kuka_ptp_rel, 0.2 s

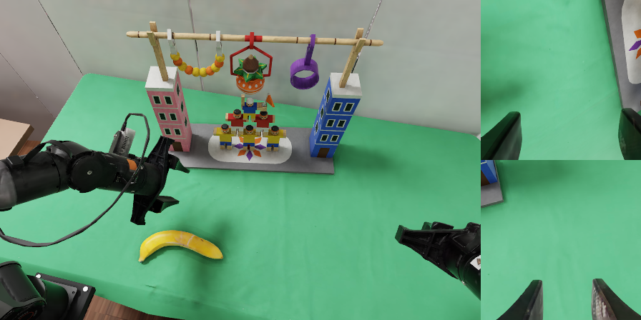R joints -6 43 -43 0 54 0, 216 -329 255, 62 -5 -78, -10 -100 -2, 29. L joints -31 77 -39 -19 26 -93, 255 118 149, 37 -39 -85, 88 -14 45, 57. Camera 10 -66 724, 49 11 -86, 21 -98 0

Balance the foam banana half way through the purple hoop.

R: GRIP(29.3)
L: PTP_REL {A1 -2.17, A2 3.65, A3 -0.41, A4 -2.24, A5 1.48, A6 -0.40}
